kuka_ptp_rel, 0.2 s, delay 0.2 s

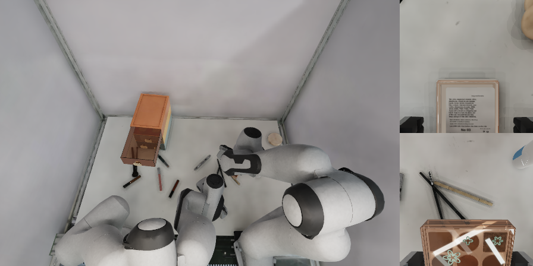R joints 29 -17 -17 -167 5 147 83, 313 -218 172, -9 12 -99, -50 -86 -6, 63. L joints 49 -46 -125 -137 -73 142 -99, 186 -110 43, 0 0 -100, 80 60 0, 77. Camera -165 -30 1181, 56 -2 -83, 0 -100 2

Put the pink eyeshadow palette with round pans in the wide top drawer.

R: PTP_REL {A1 2.35, A2 4.02, A3 3.27, A4 7.18, A5 0.38, A6 -2.48, A7 2.59}
R: GRIP(61.1)
L: GRIP(78.0)
